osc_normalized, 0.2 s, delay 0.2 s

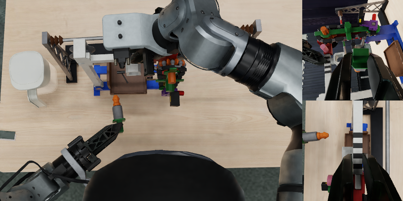R 292 52 259, -4 49 -87, 100 7 -1, 11. L 175 84 184, 66 -74 -15, -3 18 -98, 18. Camera 109 20 821, 18 0 -98, 2 -100 0

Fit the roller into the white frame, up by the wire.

[-0.003, 0.000, 0.002, 0.001, -0.001, -0.005, 1.00, -0.005, -0.017, 0.027, -0.052, -0.015, -0.029, 1.00]
